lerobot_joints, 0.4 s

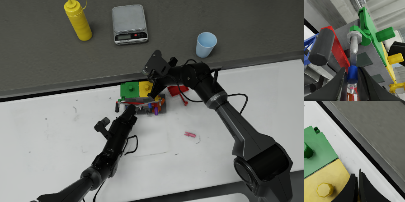R joints 20 120 -110 23 49 -43, 501 -46 175, 43 48 -76, 78 -62 5, 0. L joints -37 110 -45 -11 -50 -58, 416 41 124, 88 -43 -21, -5 -50 86, 10. Camera 161 1 794, 38 -5 -92, -14 -99 0
{"right_j1.pos": 19.6, "right_j2.pos": 120.1, "right_j3.pos": -109.6, "right_j4.pos": 23.2, "right_j5.pos": 49.2, "right_j6.pos": -42.6, "right_grip.pos": 0, "left_j1.pos": -37.1, "left_j2.pos": 109.6, "left_j3.pos": -44.9, "left_j4.pos": -10.9, "left_j5.pos": -50.3, "left_j6.pos": -57.8, "left_grip.pos": 10}

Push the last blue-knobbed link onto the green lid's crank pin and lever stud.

{"right_j1.pos": 20.0, "right_j2.pos": 119.4, "right_j3.pos": -110.0, "right_j4.pos": 24.9, "right_j5.pos": 51.8, "right_j6.pos": -41.6, "right_grip.pos": 0, "left_j1.pos": -37.5, "left_j2.pos": 109.0, "left_j3.pos": -43.7, "left_j4.pos": -11.4, "left_j5.pos": -51.5, "left_j6.pos": -57.7, "left_grip.pos": 25}
